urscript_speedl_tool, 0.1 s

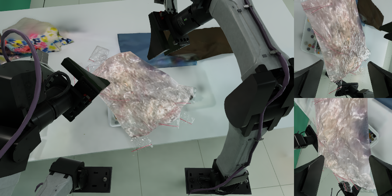R 35 459 367, -71 70 4, 58 56 60, 86. L -138 440 222, 28 58 77, 68 -68 27, 86. Camera 701, 0 91 42, 100 0 0

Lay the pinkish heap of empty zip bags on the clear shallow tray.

speedl(in_tool([0.000, 0.000, 0.000, 0.01, 0.01, 0.03]), a=5) # right
rq_move(3) # right
speedl(in_tool([0.000, 0.000, 0.000, 0.00, 0.00, 0.00]), a=5) # left
rq_move(2) # left
